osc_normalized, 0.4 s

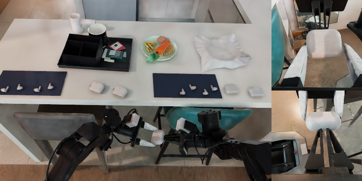R 344 -100 22, 19 86 -48, 97 -22 -2, 9. L 356 -54 8, -22 -98 -2, -98 22 1, 60. Camera 5 15 751, 61 2 -79, 6 -100 2

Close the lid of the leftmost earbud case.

[0.001, 0.000, -0.005, 0.000, 0.000, 0.000, 0.82, 0.000, 0.000, 0.000, 0.000, 0.000, 0.000, 0.61]
